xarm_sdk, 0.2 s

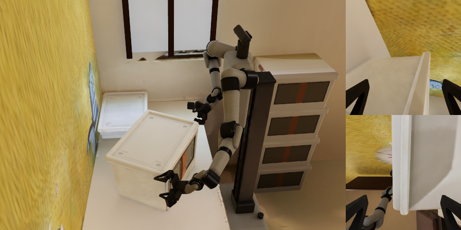R 226 12 271, 70 72 -1, 0 -2 -100, 89. L 459 525 273, 88 -39 -29, 22 -21 95, 89. Camera 504 1585 1381, -8 -82 -56, -100 10 0
right.set_servo_cartesian([225.7, 11.6, 270.7, -90.7, -0.5, -44.1])
right.set_gripper_position(844)
left.set_servo_cartesian([458.6, 524.6, 272.6, 107.0, -5.9, 64.4])
left.set_gripper_position(841)

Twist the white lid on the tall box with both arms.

right.set_servo_cartesian([225.9, 13.1, 272.7, -90.3, -0.5, -43.9])
left.set_servo_cartesian([458.6, 524.6, 272.8, 106.9, -5.9, 64.4])
